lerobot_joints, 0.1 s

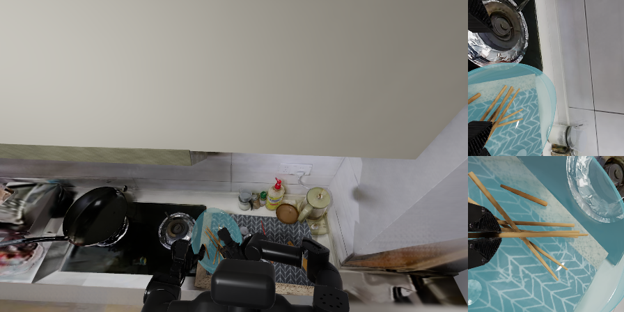R joints -51 -20 90 -90 -86 34 -43, 390 74 64, 39 31 -87, 63 -77 0, 6. L joints 33 13 2 -139 8 45 -2, 376 231 182, 81 -11 -57, -16 -99 -3, 105. Camera -79 31 1390, 65 1 -76, 3 -100 2
{"right_j1.pos": -51.3, "right_j2.pos": -20.2, "right_j3.pos": 89.8, "right_j4.pos": -90.1, "right_j5.pos": -85.7, "right_j6.pos": 34.3, "right_j7.pos": -43.1, "right_grip.pos": 6, "left_j1.pos": 33.1, "left_j2.pos": 12.6, "left_j3.pos": 2.4, "left_j4.pos": -138.6, "left_j5.pos": 8.3, "left_j6.pos": 44.8, "left_j7.pos": -1.8, "left_grip.pos": 100}

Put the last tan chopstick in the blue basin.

{"right_j1.pos": -51.2, "right_j2.pos": -20.2, "right_j3.pos": 90.1, "right_j4.pos": -90.0, "right_j5.pos": -85.1, "right_j6.pos": 34.3, "right_j7.pos": -42.5, "right_grip.pos": 18, "left_j1.pos": 33.1, "left_j2.pos": 12.6, "left_j3.pos": 2.4, "left_j4.pos": -138.6, "left_j5.pos": 8.3, "left_j6.pos": 44.8, "left_j7.pos": -1.8, "left_grip.pos": 100}
